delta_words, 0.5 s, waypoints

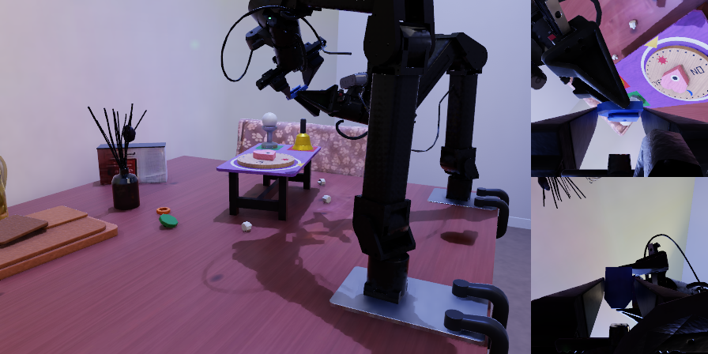R 75 77 994, -95 -25 -20, 26 -20 -94, 35. L 69 61 987, 20 71 68, -80 51 -30, 48. Camera 362, 0 25 97, 100 0 0

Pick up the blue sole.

R left 1 down 2 tipaway 0 close 35 L up 1 tipleft 1 close 43
